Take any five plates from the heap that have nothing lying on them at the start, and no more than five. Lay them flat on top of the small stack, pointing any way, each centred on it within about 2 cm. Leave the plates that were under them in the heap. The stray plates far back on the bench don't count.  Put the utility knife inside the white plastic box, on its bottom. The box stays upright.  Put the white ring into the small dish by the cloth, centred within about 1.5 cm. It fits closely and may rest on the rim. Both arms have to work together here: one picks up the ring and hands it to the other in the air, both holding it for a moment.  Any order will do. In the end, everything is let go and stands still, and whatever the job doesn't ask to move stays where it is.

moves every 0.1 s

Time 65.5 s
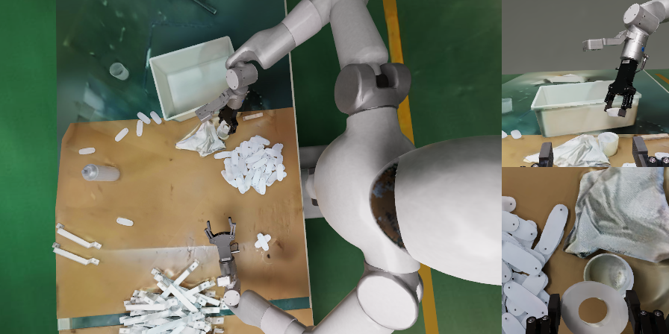C586 R480721307470588463440513579056e564640374 L479693219483482597598500518070e547656141

R503504507505499501490
R503504508505499502490
R503504507505499502490
R503505507504499501490
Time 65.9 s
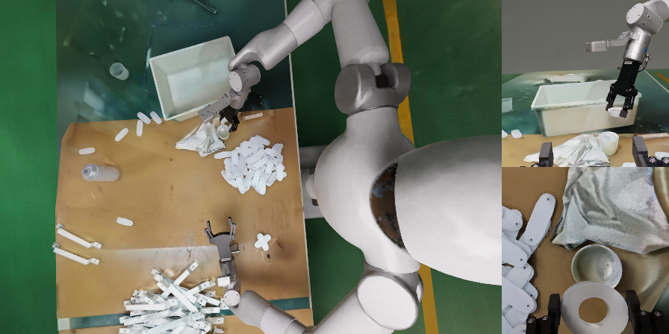C586 R481722310468589469439506579056e565638375 L479694219483482597598500518070e547656141

R503504505503499501490
R502503506504500501490
R502503505504500501490
R501503503
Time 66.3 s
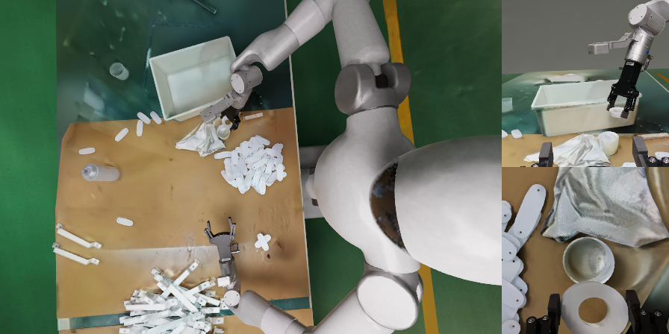C586 R482723312467590473439501579056e565638375 L479694219483482597598500518070e547656141

R501502501
hold
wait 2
R493508495
R487517488
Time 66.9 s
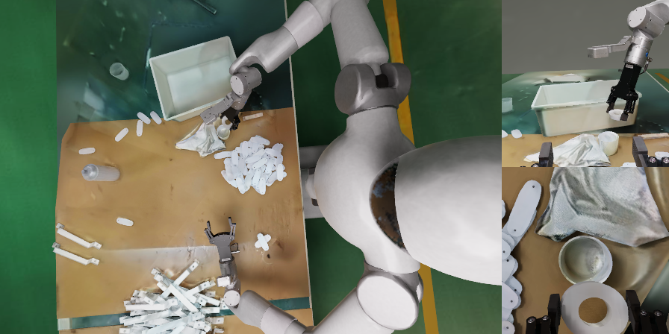C586 R481726312467591475438500579056e564641373 L479694219482482597598500518070e547656141

R483520481
R483521482
R488520487
R492518491
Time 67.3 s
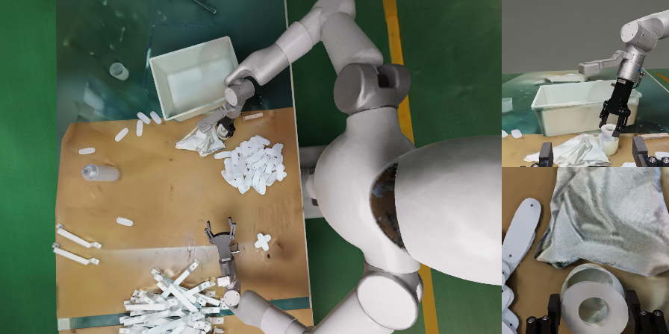C586 R476735307467591474438500579056e561653369 L479694219482482597598500518070e547656141

R496511496
R498505498
R498501499500500500514
R499500499500500500512e495496501
